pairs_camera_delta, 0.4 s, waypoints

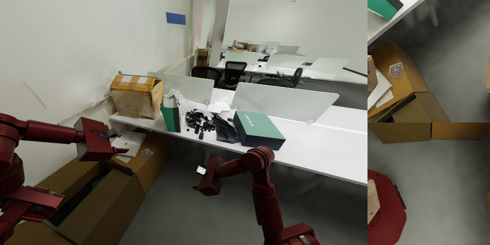R 69 265 542, -47 53 71, 44 -56 71, 74. L -251 82 470, 41 27 87, 55 69 -47, 74. Base. Camera 702, 2 -78 -62

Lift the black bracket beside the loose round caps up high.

R: position x=+0 y=+0 z=+0 rotation rx=+0.0 ry=+0.1 rz=+0.0 | L: position x=+0 y=+0 z=+0 | base forward=+18 left=-7 turn_left=+0.2
